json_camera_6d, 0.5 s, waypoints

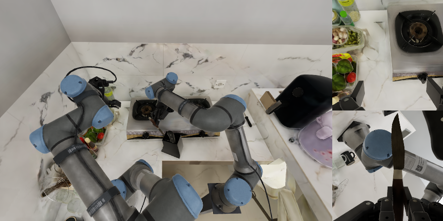R -62 80 837, -26 84 -48, 78 -12 -62, 17. L -306 -17 752, 0 21 98, 100 -1 0, 88. Camera 992, 2 -64 -77
{"right": {"position": [-0.062, 0.080, 0.837], "rotation": [0.572, 0.535, 0.622, 0.779, -0.118, -0.615], "gripper": 0.017}, "left": {"position": [-0.306, -0.017, 0.752], "rotation": [-0.009, -0.978, 0.206, 1.000, -0.009, 0.003], "gripper": 0.088}}

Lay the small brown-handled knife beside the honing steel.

{"right": {"position": [-0.036, 0.059, 0.843], "rotation": [0.567, 0.479, 0.670, 0.793, -0.096, -0.602], "gripper": 0.000}, "left": {"position": [-0.306, -0.017, 0.752], "rotation": [-0.009, -0.978, 0.206, 1.000, -0.009, 0.003], "gripper": 0.088}}
